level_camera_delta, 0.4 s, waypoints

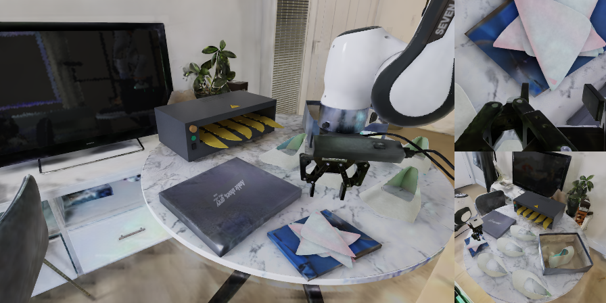R 227 351 467, 1 100 0, -98 1 22, 62. Camera 445, -1 45 89, 100 2 0

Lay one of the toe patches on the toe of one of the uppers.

R491505503500502500501
